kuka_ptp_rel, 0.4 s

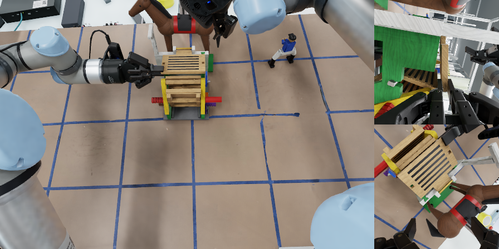R joints 102 -65 73 -117 -81 236, 700 -50 283, 27 21 -94, 63 70 34, 87. L joints -80 -131 -80 -147 13 78, 618 84 198, -4 -100 0, 18 -1 98, 10. Camera 175 -20 791, 40 4 -91, -2 -100 -5

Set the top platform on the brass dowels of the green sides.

R: GRIP(87.6)
L: PTP_REL {A1 0.01, A2 0.06, A3 -0.11, A4 0.68, A5 -0.28, A6 -0.10}
L: GRIP(0.1)
